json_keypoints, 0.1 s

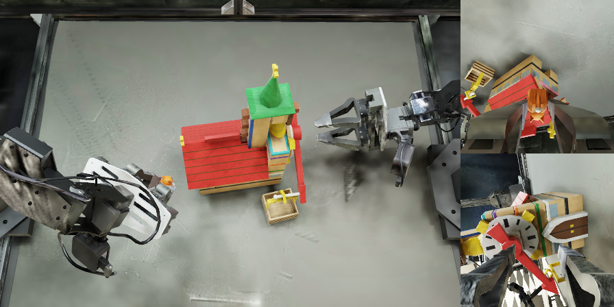R 87 -153 101, -14 97 -22, -13 -24 -96, 44. L -42 120 158, 38 -33 -87, 56 83 -6, 21. Camera -267 12 839, 38 0 -92, 1 -100 0
{"right": {"points": [103.1, -269.3, 127.1, 91.1, -145.7, 131.7, 82.6, -161.0, 69.7]}, "left": {"points": [-87.8, 159.5, 262.2, -30.6, 137.6, 157.0, -53.8, 103.4, 159.7]}}

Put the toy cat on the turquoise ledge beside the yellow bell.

{"right": {"points": [102.2, -270.2, 126.5, 89.8, -146.7, 131.3, 82.5, -161.6, 69.6]}, "left": {"points": [-88.2, 143.3, 273.6, -36.2, 113.1, 169.3, -46.6, 96.1, 171.0]}}
